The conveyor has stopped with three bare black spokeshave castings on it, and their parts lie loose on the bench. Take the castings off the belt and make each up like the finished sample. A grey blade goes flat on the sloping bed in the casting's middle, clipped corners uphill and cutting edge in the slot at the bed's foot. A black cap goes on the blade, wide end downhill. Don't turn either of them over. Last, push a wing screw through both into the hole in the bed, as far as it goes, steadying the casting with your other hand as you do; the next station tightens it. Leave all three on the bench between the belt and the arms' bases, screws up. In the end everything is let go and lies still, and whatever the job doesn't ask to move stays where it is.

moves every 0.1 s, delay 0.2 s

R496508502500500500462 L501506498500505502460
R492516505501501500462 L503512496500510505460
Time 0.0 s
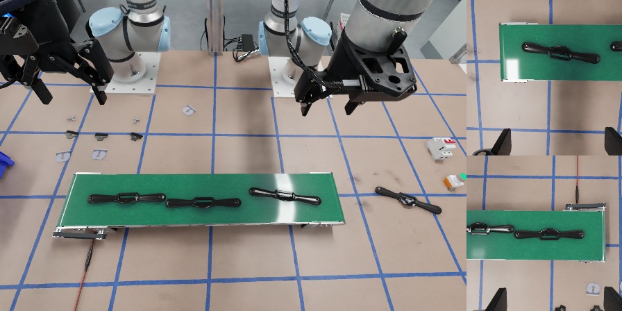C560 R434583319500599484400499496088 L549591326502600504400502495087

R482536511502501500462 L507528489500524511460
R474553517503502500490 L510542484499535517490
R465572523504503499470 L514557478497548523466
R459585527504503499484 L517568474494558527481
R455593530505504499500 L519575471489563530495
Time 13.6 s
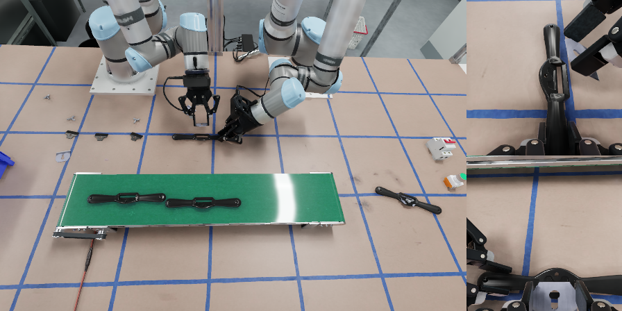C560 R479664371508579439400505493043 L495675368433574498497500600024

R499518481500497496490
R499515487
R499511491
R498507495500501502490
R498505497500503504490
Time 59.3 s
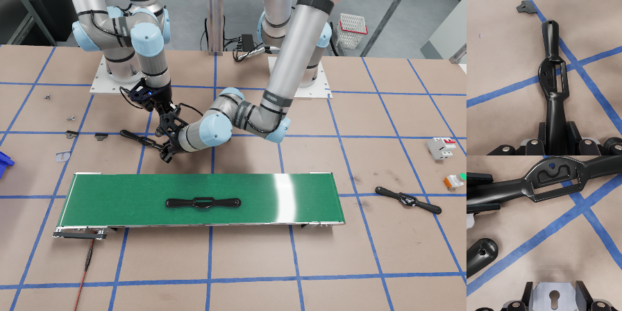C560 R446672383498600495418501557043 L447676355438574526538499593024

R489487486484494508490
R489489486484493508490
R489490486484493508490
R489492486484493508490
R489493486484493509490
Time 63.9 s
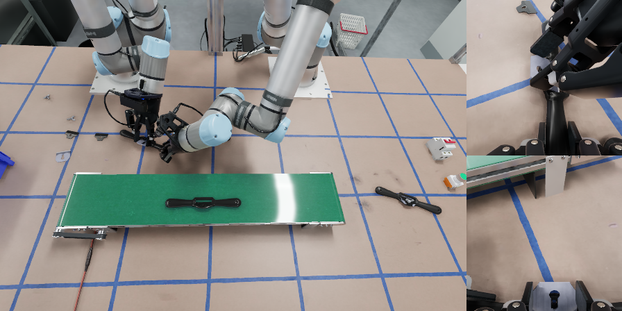C560 R429672356476579443407498536043 L447676355438574526538499593024

hold
hold
R500500500500500500514
R500500500500500500512
R500500500500500500512
R500500500500500500512
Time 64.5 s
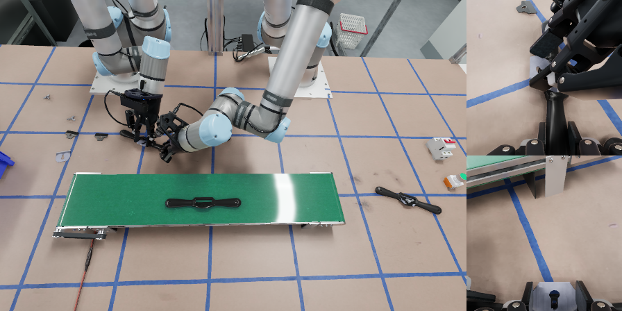C560 R429672356476579443407497536043 L447676355438574526538499593024

R502493504500500500512
R504486509
R499480512498513490500
R494478514496525481500
R485483512493541470500
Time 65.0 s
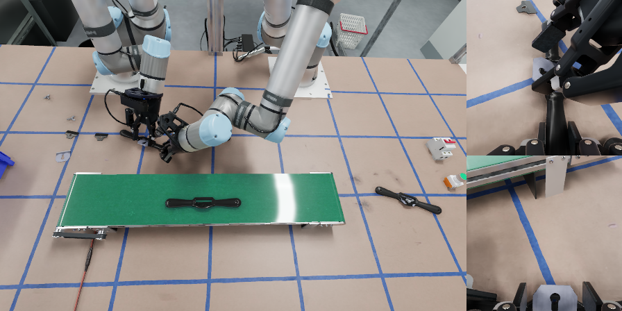C560 R429671357476579444407497536055 L447676355438574526538499593024

R477489510491554461500
R472494507490563457500
R469498505490568454500
R467499504490572454500
R467500504490574454500
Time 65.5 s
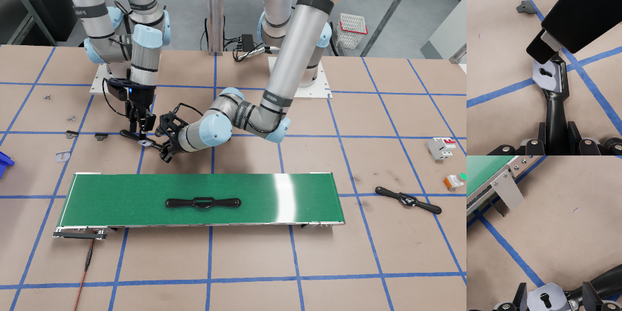C560 R425666360477582448434526570055 L447676355438574526538499593024

R466500504491575456500
R466501504491576457500
R466501504492577458500
R467501504492578459500
R467501504493579461500
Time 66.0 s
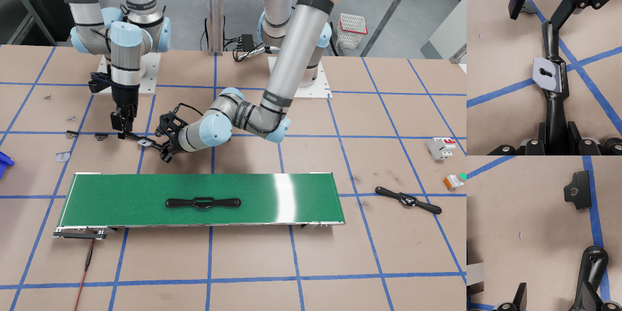C560 R415666361481588456517547586055 L447676355438574526538499593024

R467500504493580462500
R466500503494581464500
R466499503495581465500
R466500503495582467500
R466500503496582468500
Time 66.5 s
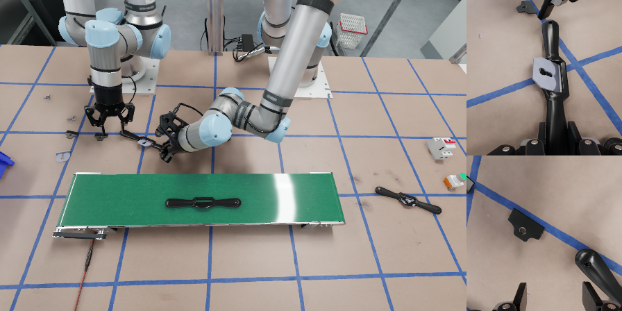C560 R405667362484592464588529536055 L447676355438574526538499593024

R466500503497583470500
R466500502497583471500
R466499502498584473500
R466499502499585475500
R466500503500585476500
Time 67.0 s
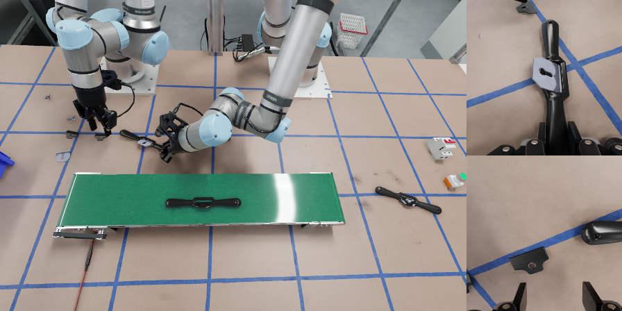C560 R396667363488595472592500462055 L447676355438574526538499593024

R466500503500585478500
R466501503501586479500
R466502503501586481500
R466502503502587482500
R466502503503587484500
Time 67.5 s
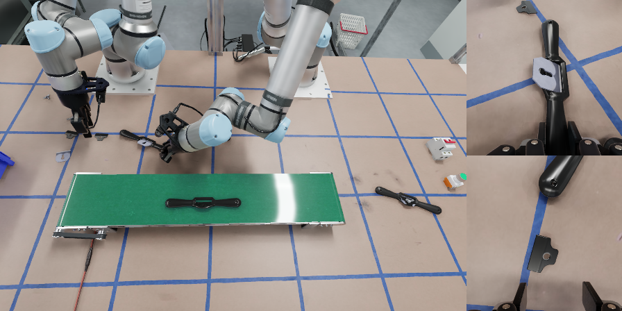C560 R384667364492598481517483403055 L447676355438574526538499593024

R466503503503587486500
R466503503504587487500
R466503503505587489500
R466503503505587490500
R469503503506580492500
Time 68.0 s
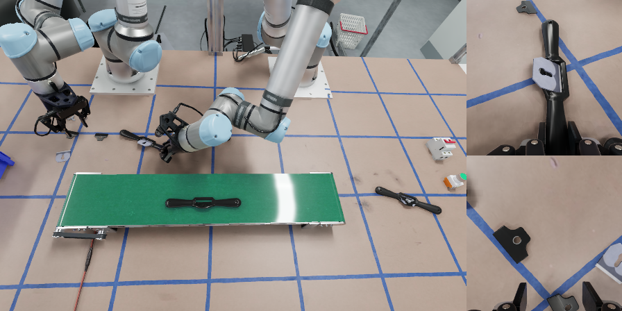C560 R375668365495599489439489421055 L447676355438574526538499593024

R472503503506572494500
R478502502505557496500
R483502502504543497500
R489501501502528499500
R493501501501517499500
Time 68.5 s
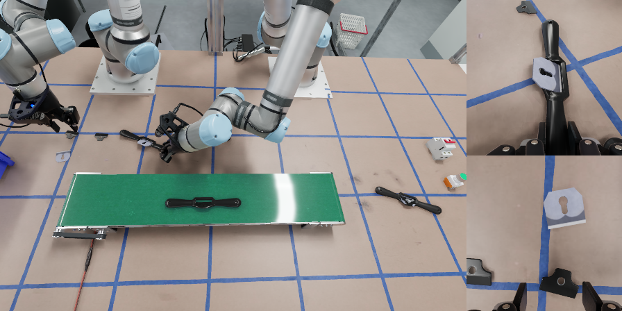C560 R366669366499600498400499497055 L447676355438574526538499593024

R496500500501509500500
R498500500500504500500
hold
hold
hold
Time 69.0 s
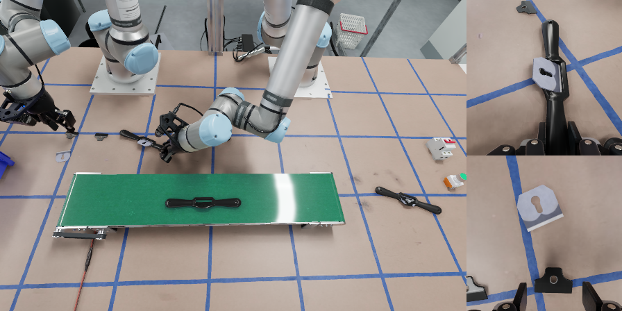C560 R364669366500600500401500516055 L447676355438574526538499593024

R499507501500501500500
R500513501500502500500
R500521502
R501527502500503500500
R501525502
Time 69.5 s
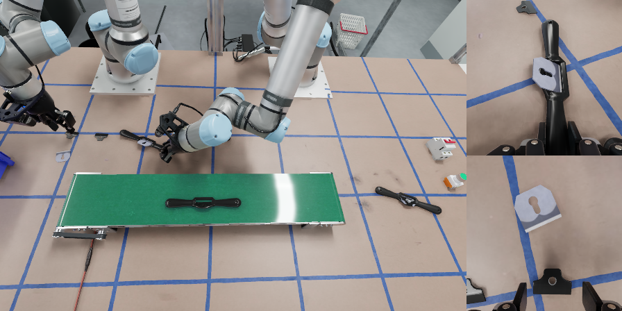C560 R363670366500600500401500517055 L447676355438574526538499593024

R501521501
R501514501
R501508501
R501505501
R501502501
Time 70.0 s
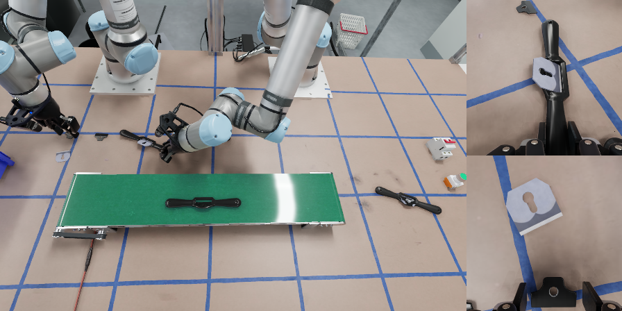C560 R363676366500600500402500520055 L447676355438574526538499593024

hold
hold
hold
hold
R500500500500500500460
R500500500500500500460
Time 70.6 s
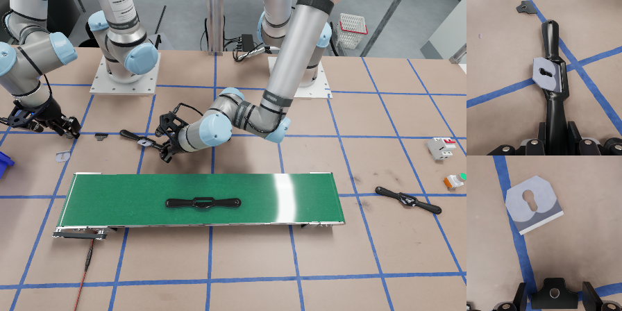C560 R364677366500600500402500520055 L447676355438574526538499593024

R500500500500500500460
hold
R501491499500500500460
R503482499500500500460
R524475492494501502460
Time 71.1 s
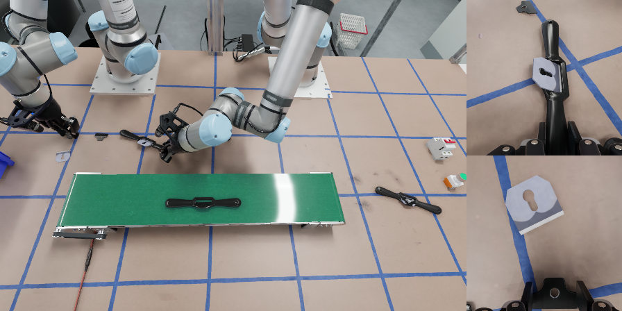C560 R364677366500600500402500520044 L447676355438574526538499593024

R545470485489503505460
R568472482483504507490
R585476481479505508490
R595481486476506508490
R600485491475506508490
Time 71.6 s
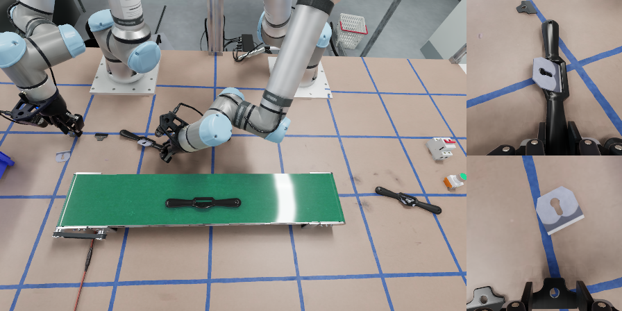C560 R370671364497600495402499521044 L447676355438574526538499593024

R603489500474507508490
R603491508474507508490
R603491517473507507490
R602491524473506507490
R593490528475506506490
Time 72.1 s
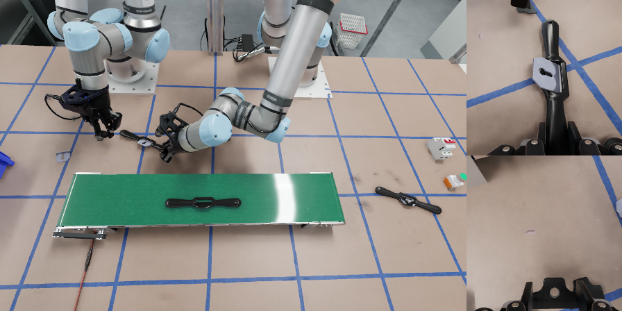C560 R402667361486594469404495529044 L447676355438574526538499593024

R585490529477505505490
R567491525482504503490
R551493520485503502490
R534494513490501501490
R520496508494501501490
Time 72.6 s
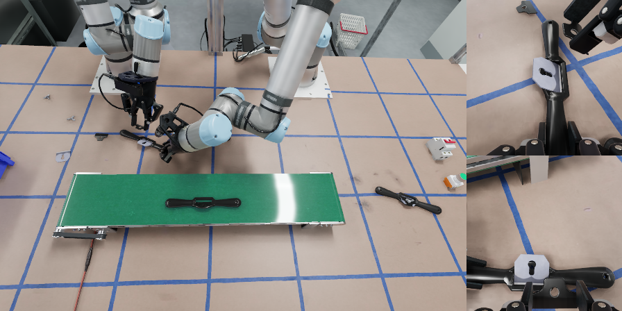C560 R428664369477583449407496535044 L447676355438574526538499593024

R511498504497500500490
R506499501
R503499500
R502499499
hold
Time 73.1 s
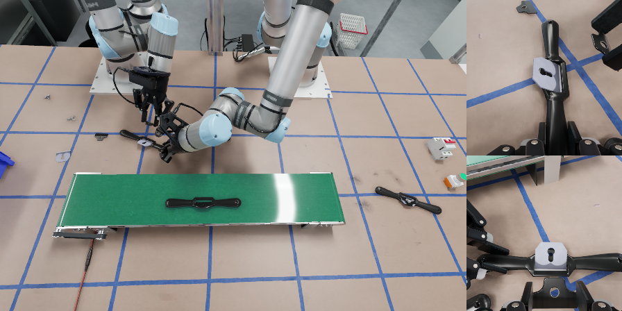C560 R435664371476579444407498536044 L447676355438574526538499593024

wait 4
R498503497499499499490
R497505493499498498490
R494510485498497496490
R491515479497495493490
R489519473497494492490
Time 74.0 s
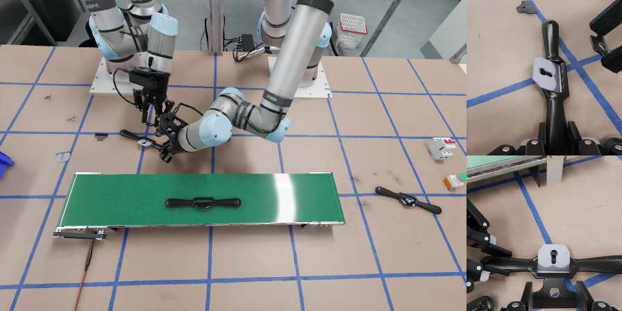C560 R435664370477579443407499536044 L447676355438574526538499593024

R487521470497494491490
R489521475497495493490
R491519480498496495490
R493515487499498498490
R495511492
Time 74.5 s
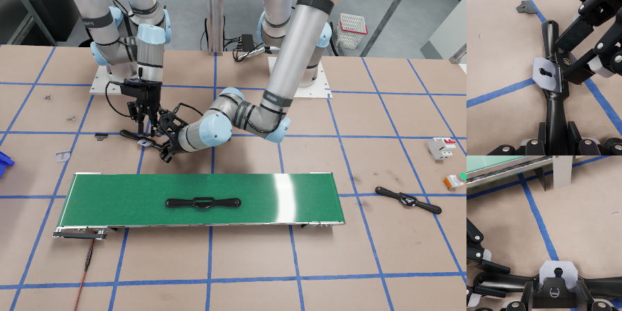C560 R433668363486579440405507531044 L447676355438574526538499593024

R496508496501501502490
R496505498501503503490
R496504498502505506490
R497504499503507508490
R498504499503507508490
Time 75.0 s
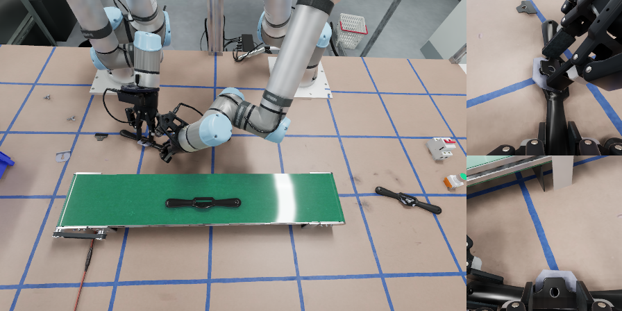C560 R431672360487579440405507530044 L447676355438574526538499593024

R500503498503506508490
R500502499502505506490
R500501499501503504490
hold
hold
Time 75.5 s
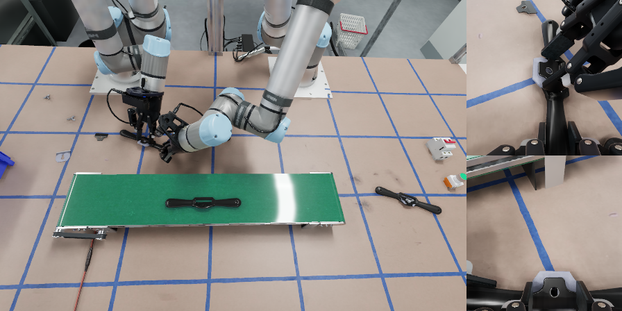C560 R430673359478579443407500536044 L447676355438574526538499593024

hold
hold
hold
hold
hold
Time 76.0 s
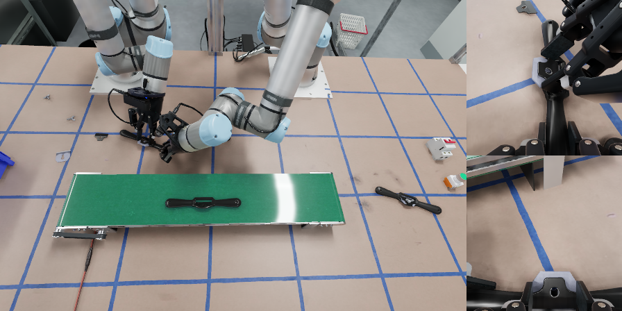C560 R430673359475579443407498537044 L447676355438574526538499593024

R500500500500500500514
R500500500500500500512
R500500500500500500512
R500500500500500500512
R502494504500500500512
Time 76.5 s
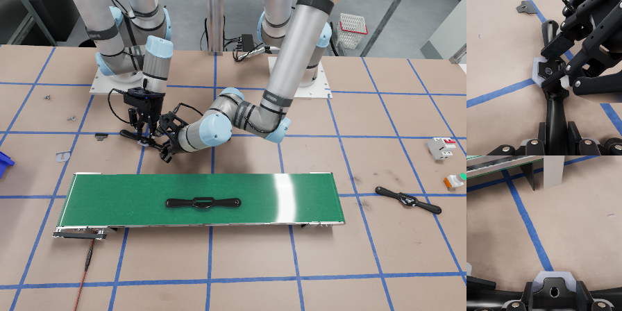C560 R430673359475579443407498537044 L447676355438574526538499593024

R503487508
R488480503501507494500
R472475497502513488500
R448477484503524480500
R428481473504532474500
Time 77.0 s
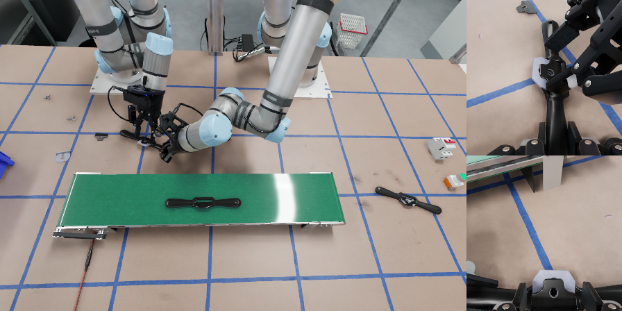C560 R430671360476579444408499539055 L447676355438574526538499593024

R411486479505539471500
R400489488506544469500
R397491509506546470500
R397493528507546472500
R402496547507545475500
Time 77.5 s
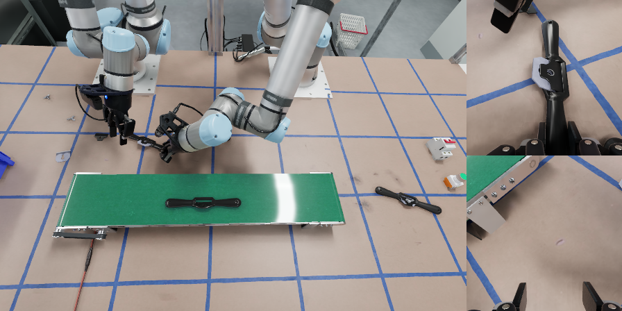C560 R408666355480587456428517567055 L447676355438574526538499593024

R408498561507543477500
R412500570507542479500
R416502574507541481500
R417503576508542482500
R417504576509542484500
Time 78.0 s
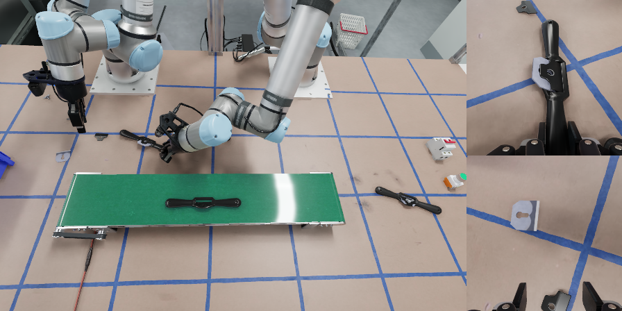C560 R378664368486595471471525592055 L447676355438574526538499593024

R416505575510543485500
R414505574510543486500
R414506573511543487500
R414508572511543488500
R421508565511540490500
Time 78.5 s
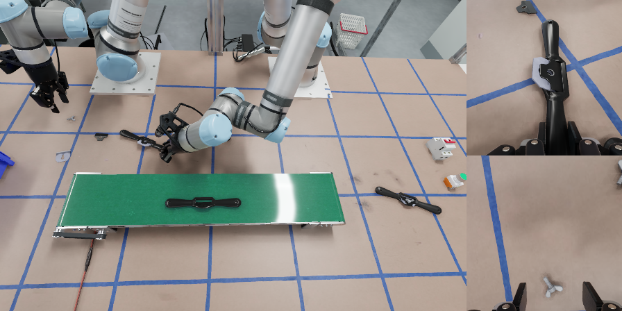C560 R355665387492598483512518598055 L447676355438574526538499593024

R428508558510536492500
R443507545509528495500
R456506534507522496500
R472504522505514498500
R483502513503508499500
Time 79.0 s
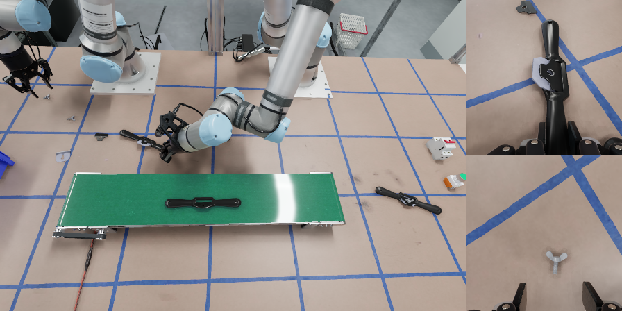C560 R330668408499600497554503584055 L447676355438574526538499593024

R491501507501504499500
R495500504
R497500502
hold
hold
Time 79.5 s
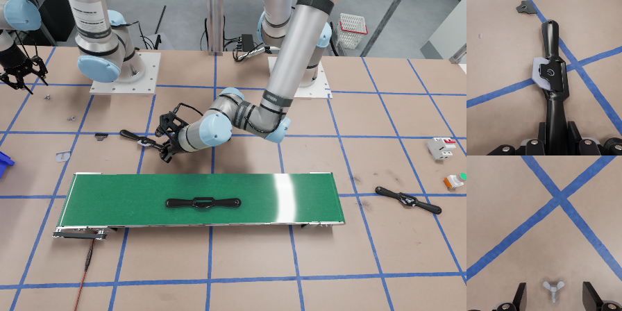C560 R325669412500600500562500579055 L447676355438574526538499593024

hold
hold
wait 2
R502506499500499500481
R504513498500498500481
R505521497500497501481
